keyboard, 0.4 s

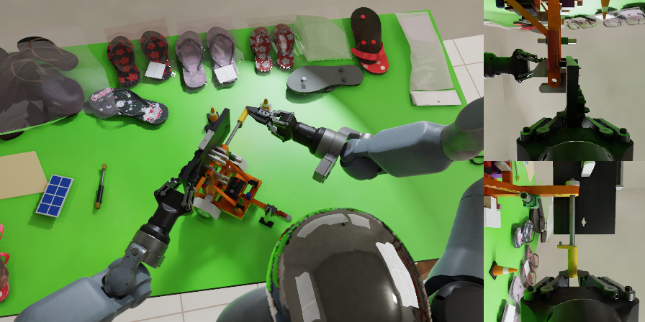R 20 1021 641, -89 0 46, 0 -100 0, 14. L -100 972 476, 46 -13 88, -89 -1 46, 12. Camera 1206, 0 90 44, 100 0 0

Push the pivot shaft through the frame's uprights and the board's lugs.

R> a7 s13 x14 L> x12
